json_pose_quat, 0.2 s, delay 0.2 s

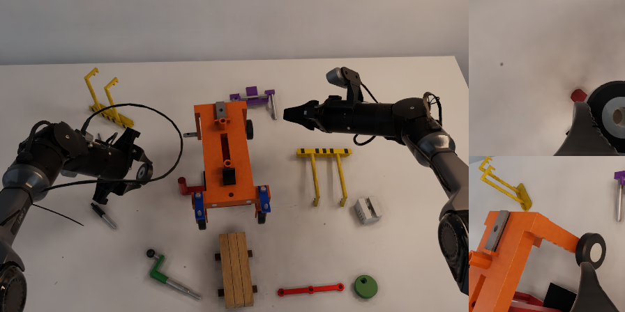R 530 -109 149, 43 77 -46, 38 -62 -68, 31. L 436 197 101, 30 -40 -87, 76 -46 47, 43. Camera 15 26 813, 54 -2 -84, -3 -100 0
{"right": {"position": [0.530, -0.109, 0.149], "rotation": [0.426, -0.852, -0.078, -0.294], "gripper": 0.031}, "left": {"position": [0.436, 0.197, 0.101], "rotation": [0.255, 0.852, 0.455, 0.040], "gripper": 0.043}}

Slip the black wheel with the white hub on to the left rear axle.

{"right": {"position": [0.529, -0.109, 0.149]}, "left": {"position": [0.499, 0.176, 0.090], "rotation": [0.378, 0.773, 0.508, -0.048], "gripper": 0.000}}
